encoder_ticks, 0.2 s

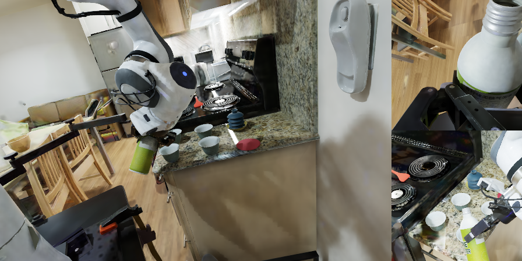R joints -17 14 36 -147 68 134 80, 332 286 119, -24 74 -63, 75 -27 -60, 64. Camera 229 -386 393, 36 85 -38, 85 -47 -23
1860,2213,2458,375,2823,3573,2955,64

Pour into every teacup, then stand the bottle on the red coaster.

1898,2315,2399,479,2626,3475,3261,24
